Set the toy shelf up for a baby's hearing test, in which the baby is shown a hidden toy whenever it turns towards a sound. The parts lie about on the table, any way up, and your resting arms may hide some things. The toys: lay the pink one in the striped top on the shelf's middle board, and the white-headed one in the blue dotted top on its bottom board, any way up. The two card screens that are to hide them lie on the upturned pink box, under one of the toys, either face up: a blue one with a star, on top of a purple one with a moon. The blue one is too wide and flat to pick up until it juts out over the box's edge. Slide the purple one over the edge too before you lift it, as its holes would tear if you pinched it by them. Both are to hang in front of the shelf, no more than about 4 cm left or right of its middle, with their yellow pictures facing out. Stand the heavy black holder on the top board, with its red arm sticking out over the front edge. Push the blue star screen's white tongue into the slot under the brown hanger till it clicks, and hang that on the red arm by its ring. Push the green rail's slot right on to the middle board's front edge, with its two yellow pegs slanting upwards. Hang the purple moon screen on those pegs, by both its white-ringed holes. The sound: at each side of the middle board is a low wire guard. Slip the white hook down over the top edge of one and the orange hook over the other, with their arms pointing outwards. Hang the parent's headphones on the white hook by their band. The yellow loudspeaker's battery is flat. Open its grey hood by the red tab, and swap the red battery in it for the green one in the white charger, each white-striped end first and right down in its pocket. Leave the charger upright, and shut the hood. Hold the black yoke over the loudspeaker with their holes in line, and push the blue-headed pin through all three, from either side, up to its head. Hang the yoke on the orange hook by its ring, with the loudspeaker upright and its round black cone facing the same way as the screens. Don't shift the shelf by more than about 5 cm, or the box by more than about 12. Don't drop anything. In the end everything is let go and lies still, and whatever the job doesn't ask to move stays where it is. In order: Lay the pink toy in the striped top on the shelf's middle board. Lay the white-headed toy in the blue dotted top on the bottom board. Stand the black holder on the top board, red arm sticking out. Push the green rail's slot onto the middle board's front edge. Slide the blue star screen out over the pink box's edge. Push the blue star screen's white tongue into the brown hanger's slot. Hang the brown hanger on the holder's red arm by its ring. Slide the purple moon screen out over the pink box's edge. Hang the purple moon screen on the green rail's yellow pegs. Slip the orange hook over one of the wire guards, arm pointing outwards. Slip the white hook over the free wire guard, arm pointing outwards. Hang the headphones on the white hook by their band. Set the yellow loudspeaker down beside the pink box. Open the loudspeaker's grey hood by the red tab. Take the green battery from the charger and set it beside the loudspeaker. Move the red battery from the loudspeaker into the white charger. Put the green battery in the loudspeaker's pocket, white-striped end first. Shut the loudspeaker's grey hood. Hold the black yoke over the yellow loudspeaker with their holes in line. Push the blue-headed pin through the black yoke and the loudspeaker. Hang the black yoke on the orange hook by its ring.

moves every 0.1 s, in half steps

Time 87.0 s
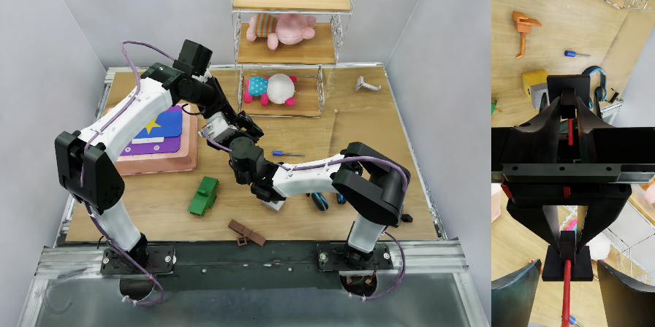C561 R491672376475508596577442525061 L490669381543580541580445523016

R500500498500500500460
R502500498500500500460
R502500500500500500460
R502500500500500500460
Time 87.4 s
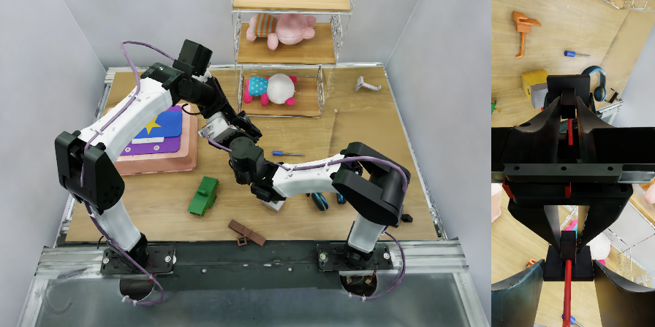C561 R491672376475508596577442525056 L490669381543580541580445523016

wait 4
L500502500500500500514
L500502500500500500514
L500500500500500500513
hold
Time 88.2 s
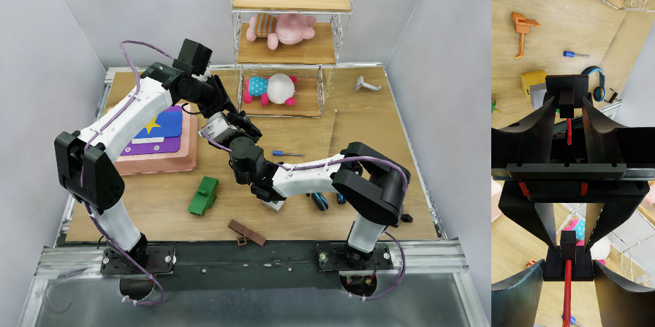C561 R490672376475508596577442525056 L490669381544580542580444523029

L498504498
L498506498
L498506498
L500506498
L500506498
L500506498
L498506498
L498506498
L498506498
L498506496
L498506496
L498506496
L498504498
hold
